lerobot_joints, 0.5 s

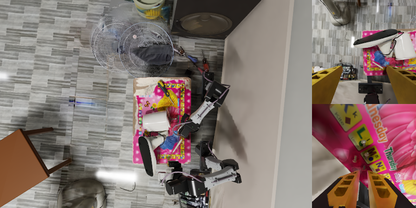R joints 59 100 56 -48 1 -1, 138 -4 17, -2 -4 -100, 88 -48 0, 15. L joints 13 77 97 -84 5 12, 273 287 310, 44 1 -90, 1 -100 -1, 94. Camera 357 -47 1529, 0 -4 -100, -100 -4 0
{"right_j1.pos": 59.2, "right_j2.pos": 100.4, "right_j3.pos": 55.5, "right_j4.pos": -47.8, "right_j5.pos": 0.5, "right_j6.pos": -1.4, "right_grip.pos": 16, "left_j1.pos": 12.6, "left_j2.pos": 77.1, "left_j3.pos": 97.3, "left_j4.pos": -84.2, "left_j5.pos": 5.4, "left_j6.pos": 11.6, "left_grip.pos": 100}

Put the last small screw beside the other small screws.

{"right_j1.pos": 59.1, "right_j2.pos": 88.9, "right_j3.pos": 61.3, "right_j4.pos": -61.6, "right_j5.pos": 0.6, "right_j6.pos": -1.6, "right_grip.pos": 17, "left_j1.pos": 12.6, "left_j2.pos": 77.1, "left_j3.pos": 97.3, "left_j4.pos": -84.2, "left_j5.pos": 5.4, "left_j6.pos": 11.6, "left_grip.pos": 100}
